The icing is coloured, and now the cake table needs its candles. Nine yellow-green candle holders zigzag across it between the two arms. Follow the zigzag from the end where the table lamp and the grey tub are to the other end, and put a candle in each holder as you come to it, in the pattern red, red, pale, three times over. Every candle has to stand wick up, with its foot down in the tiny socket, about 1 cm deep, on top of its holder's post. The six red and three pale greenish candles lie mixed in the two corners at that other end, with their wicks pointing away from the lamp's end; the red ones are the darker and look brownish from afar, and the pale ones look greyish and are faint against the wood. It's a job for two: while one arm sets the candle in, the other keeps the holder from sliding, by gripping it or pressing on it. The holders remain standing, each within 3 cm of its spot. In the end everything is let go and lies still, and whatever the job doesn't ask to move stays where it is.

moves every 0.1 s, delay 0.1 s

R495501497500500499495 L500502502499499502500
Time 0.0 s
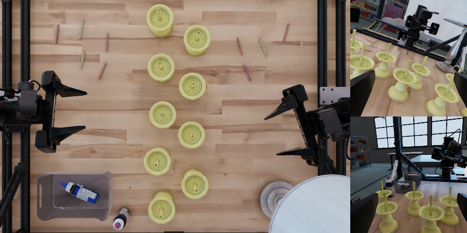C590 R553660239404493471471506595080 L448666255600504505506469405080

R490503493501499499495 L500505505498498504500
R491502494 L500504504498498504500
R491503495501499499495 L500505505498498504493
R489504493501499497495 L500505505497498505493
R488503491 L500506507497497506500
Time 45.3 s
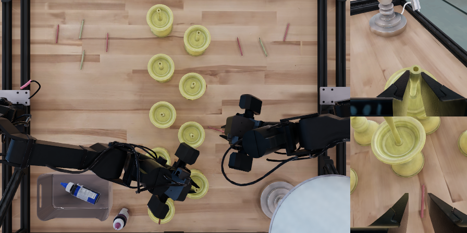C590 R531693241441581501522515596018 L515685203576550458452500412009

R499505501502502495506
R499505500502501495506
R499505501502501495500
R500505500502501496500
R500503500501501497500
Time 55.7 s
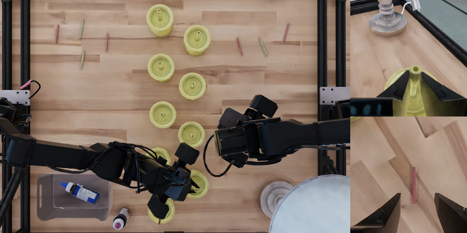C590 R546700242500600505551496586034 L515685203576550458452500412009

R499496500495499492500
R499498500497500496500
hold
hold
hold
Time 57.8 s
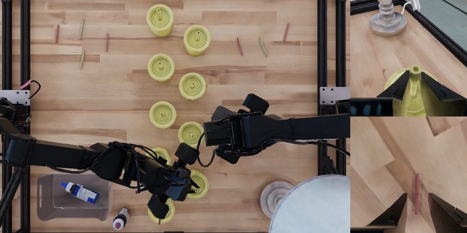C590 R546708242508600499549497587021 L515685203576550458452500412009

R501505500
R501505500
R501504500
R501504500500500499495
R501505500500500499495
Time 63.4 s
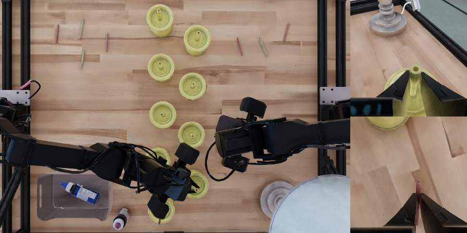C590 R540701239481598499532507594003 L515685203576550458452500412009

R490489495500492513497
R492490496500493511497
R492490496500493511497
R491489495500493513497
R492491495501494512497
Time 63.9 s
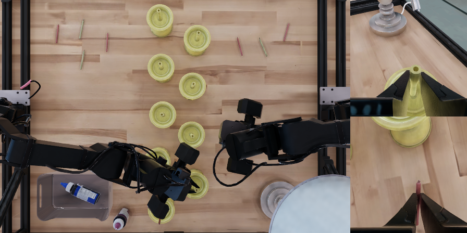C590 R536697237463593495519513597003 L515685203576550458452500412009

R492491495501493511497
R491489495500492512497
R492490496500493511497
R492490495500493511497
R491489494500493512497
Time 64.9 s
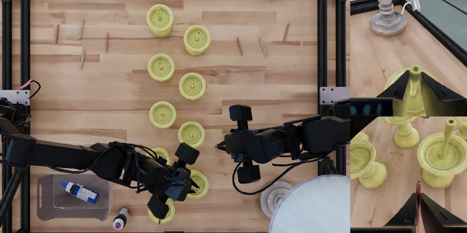C590 R528688230433573483490514599003 L515685203576550458452500412009

R496492493500496507497
R496491491500496507497
R495489489500495509497
R495490491500495509497
R495489490500495509497
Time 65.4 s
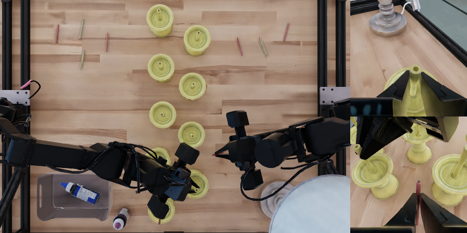C590 R526684226426563477480512597003 L515685203576550458452500412009

R495489489500494509497
R495489489500494509497
R496490491500495508497
R496490491500495509497
R495490489501494510497
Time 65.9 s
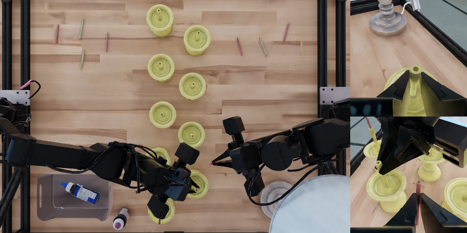C590 R523679221420551470470508595003 L515685203576550458452500412009

R495488488501493511497
R496491492500495508497
R496491492500495508497
R496490490500494510497
R495489489500493511497
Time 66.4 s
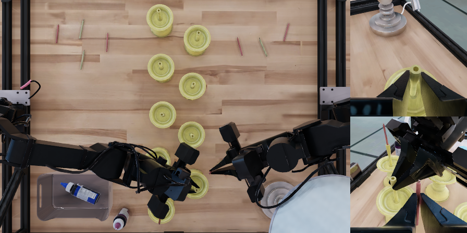C590 R521675216416539462460502592003 L515685203576550458452500412009

R497493493500496507497
R497492494500496508497
R497491491500493511497
R496490491500493511497
R496490490501493512497
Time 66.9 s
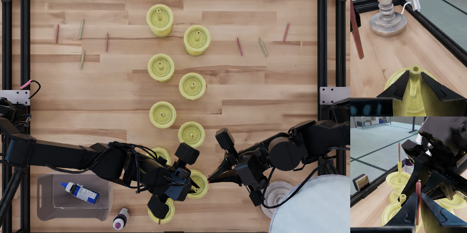C590 R519670212415524453450495587003 L515685203576550458452500412009

R495490489501493513497
R496492492500495510497
R497495494500497506497
R497498495500499503497
R496497494500499504497
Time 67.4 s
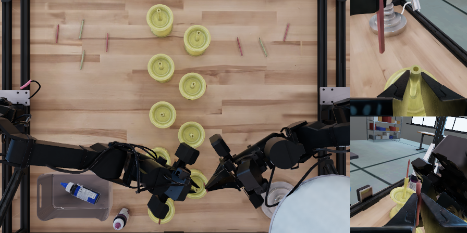C590 R517668207417512446444486582003 L515685203576550458452500412009

R496497495500499504497
R497498496
R497499496500501501497
R497499496
R497500496500502500497
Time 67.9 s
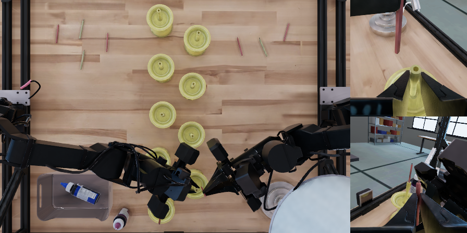C590 R516667205417509445444484582003 L515685203576550458452500412009

R497498497
R497499497500502500497
R497500497500503500497
R497500496
R497499497
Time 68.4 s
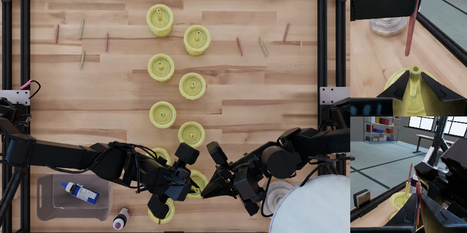C590 R515668203415510448447484583003 L515685203576550458452500412009

R497498497500502501497
R497499497500503501497
R497499498
R497499498500502500497
R498498498
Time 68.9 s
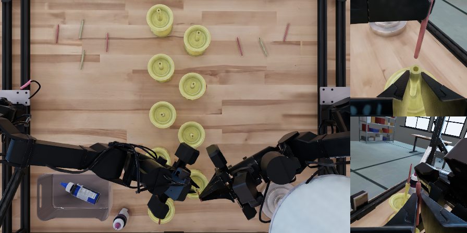C590 R514668202413509451450483585003 L515685203576550458452500412009

hold
hold
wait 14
R499503501
R498504504
R499505503
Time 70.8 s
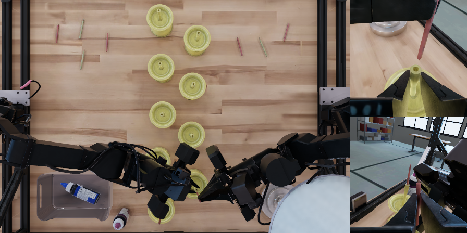C590 R513668202413509452451483586003 L515685203576550458452500412009

R499506503
R499506503
R500506502
R501505500
R501503499
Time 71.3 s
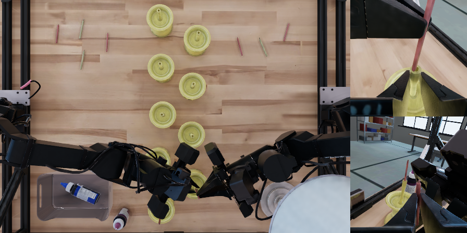C590 R513670203413509452451483586003 L515685203576550458452500412009

R501503499
R502503499
R502503499
R502503499
R502504499
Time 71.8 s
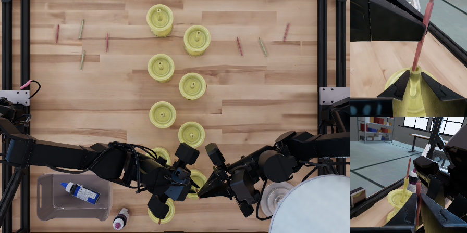C590 R513671203413509452451483585003 L515685203576550458452500412009

R501504499
R501504499
R502504499
R502504498
R502505498
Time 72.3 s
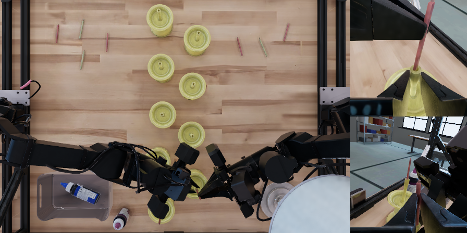C590 R513672202412508452452483586003 L515685203576550458452500412009

R501504499498500498497
R501504500497500497498
R499504501495500496498
R499504501494499496498
R499505501495499497497
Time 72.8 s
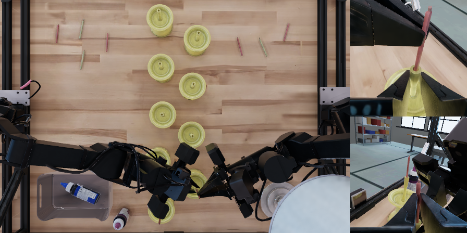C590 R513673203412509453452489587003 L515685203576550458452500412009

R499504502495500497497
R499504502495500497497
R499504502496500497497
R499504501
R499504501498500498497
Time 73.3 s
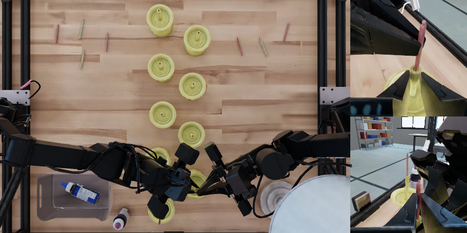C590 R513674203413508452451498587003 L515685203576550458452500412009

R500504501
R500503501
R500503500
R500503500
R500502500
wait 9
R500500500500500500515
R500500500500500500515
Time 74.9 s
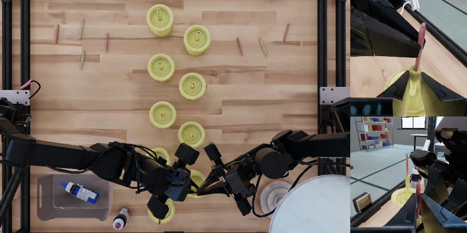C590 R512675203413508451451501587004 L515685203576550458452499412009

R500500500500500500512 L500500500500500500516
R500495500 L500500499500500500516
R503494503500499501507 L500500499500500500511
R506494505501499500507 L500499500
R506495509502498498506 L496497503500500500505
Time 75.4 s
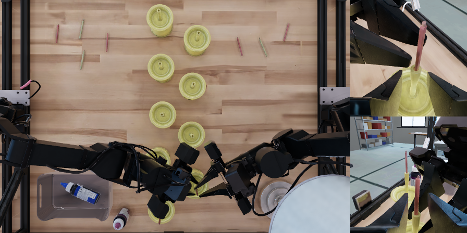C590 R513675204413510451451501587021 L515685203576550458452499412024

R504495511503497496500 L491494506500500500505
R503495512504497495500 L489493508
R501495510504497495500 L490493509500499501500
R498496508504497496500 L491492509
R497495507503497496500 L491493510500498501500
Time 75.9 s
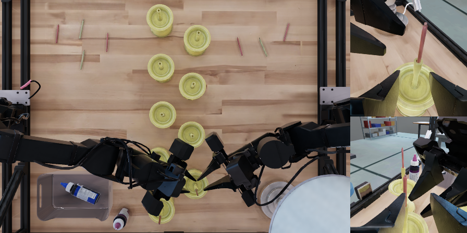C590 R515673209417519448447500585024 L511682206576550459453499412028

R497496507503498496500 L491493510
R497496506503498496500 L491494510499499501500
R497496507503498496500 L491494510499499501500
R498496505503497497500 L492494508
R497497505502498498500 L493494509499498501500
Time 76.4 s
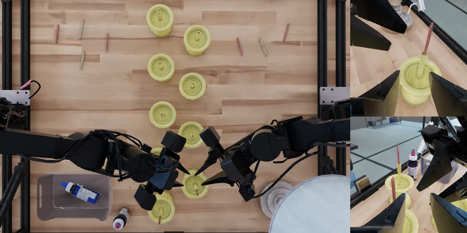C590 R513671213420528446444499583024 L507678212577551461455498411028

R496498505502498498500 L493494510499498502500
R496499505502498498500 L493493511
R496499504502499498500 L493493512500498502500
R496498504502499498500 L493493511
R496498504502498497500 L493494511499498502500
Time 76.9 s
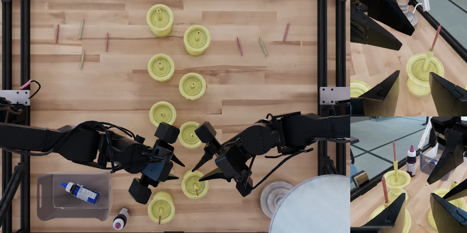C590 R511671215423533445441499581024 L504674217576552463458496409028

R496499505502498497500 L493494511
R496499504 L493494510499498501500
R495499503501499499500 L493495509499498501500
R495500503 L493495511499498502500
R495501503501499499500 L493495512499498502500
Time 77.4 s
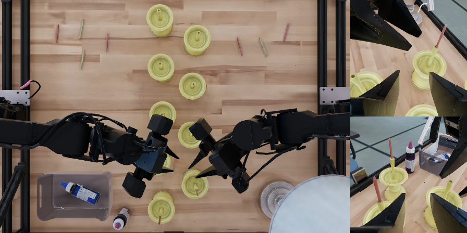C590 R509671217426538444439499580024 L501671222577554464461494408028

R495501503501499499500 L493494512499497502500
R494501503501499499500 L492495511499498502500
R495502503501499499500 L492494512499498502500
R494501503501499499500 L492495511499498501500
R496500502 L494496508
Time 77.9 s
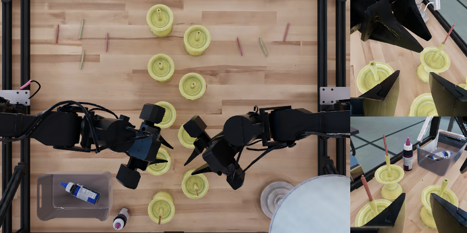C590 R507672219428540444438499579024 L497668228576555467466491406028

R496500502501500499500 L494499508500498502500
R495501502 L492501510499497503500
R495502503501499499500 L490501511499497503500
R495502503 L490500512499496502500
R495501502501499499500 L490501511499496502500
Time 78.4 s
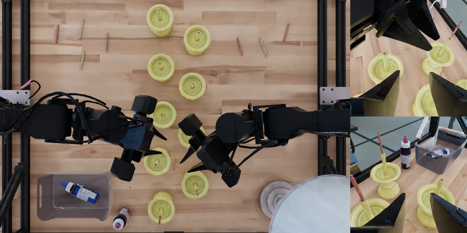C590 R505673220429543444438499578024 L493668234576558470470489405028

R494502502501499498500 L491501512498497502500
R495501502 L493500509499498502500
R496501502 L492502508499497503500
R496501502501499499500 L491504508499497503500
R495501502 L490506510498496503500
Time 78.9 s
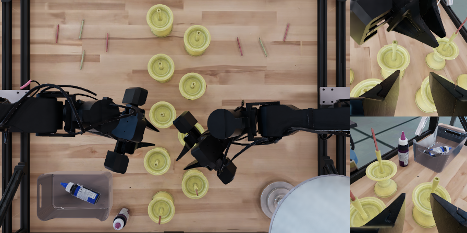C590 R502674221431545444437499577024 L489668238575560472476486404028

R495501502501499499500 L490506510498496503500
R495501502 L490506510499496503500
R495501502501499499500 L490506510499496503500
R496501502 L491506509499496503500
R496500502501499499500 L491506509499496503500
